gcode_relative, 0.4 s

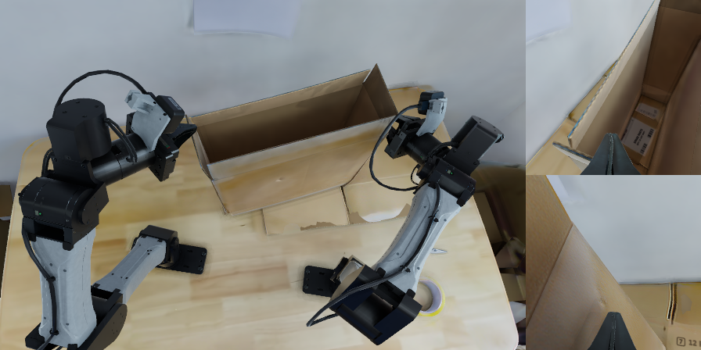R 323 -230 317, 72 64 -27, 53 -75 -39, 0. L 170 133 429, 71 -56 -43, -62 -78 -2, 0. Camera -99 -40 970, 36 6 -93, 16 -99 0

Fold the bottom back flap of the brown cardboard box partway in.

T1 G91 G1 X-1.3 Y1.0 Z47.7 A-0.5 B-0.6 C-0.1 S0.0
T2 G91 G1 X17.7 Y-67.2 Z-0.4 A9.6 B4.1 C-15.9 S0.0
